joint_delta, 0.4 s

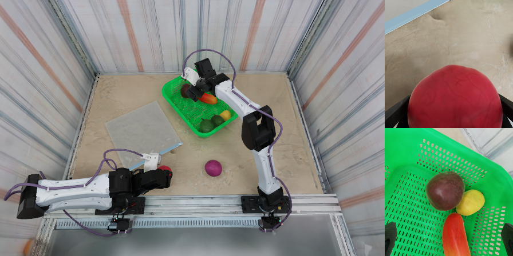R joints 29 128 116 -35 -2 -31, 524 -9 153, 57 35 -74, 77 -55 33, 96. L joints -78 44 27 -43 -24 -68, 109 124 93, 49 -36 -79, -14 -93 33, 72. Camera -165 3 956, 49 0 -87, -1 -100 0

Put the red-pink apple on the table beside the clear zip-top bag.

R492563609464463464501 L500500500500500500496
